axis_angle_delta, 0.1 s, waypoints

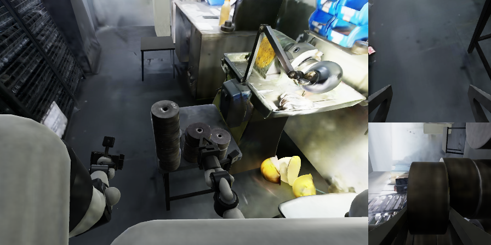R 518 -47 187, 99 17 -2, -2 -1 -100, 41. L 577 361 -1, 75 10 -66, -2 -98 -18, 89. Base. Camera 64 58 723, 72 -5 -69, -3 -100 4

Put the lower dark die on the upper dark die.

right position: 0.7 0.1 1.5; rotation: 0.02 -1.00 -0.04 1.0; gripper: 2.7
left position: 0.0 0.0 0.0; rotation: 0.37 -0.88 0.29 0.4
base: 0.0 0.0 0.0
